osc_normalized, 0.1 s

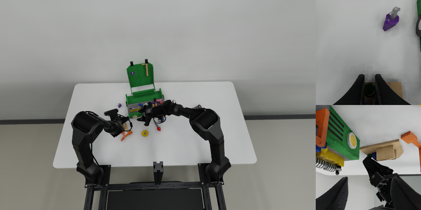R 311 86 105, 10 76 -65, -99 13 0, 48. L 331 238 31, 64 20 -74, 33 -94 3, 9. Camera -126 -9 991, 50 -1 -87, -2 -100 1

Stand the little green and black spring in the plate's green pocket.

[0.000, 0.000, 0.000, 0.000, 0.000, 0.000, 0.00, -0.001, 0.004, -0.001, 0.000, 0.000, 0.000, 1.00]
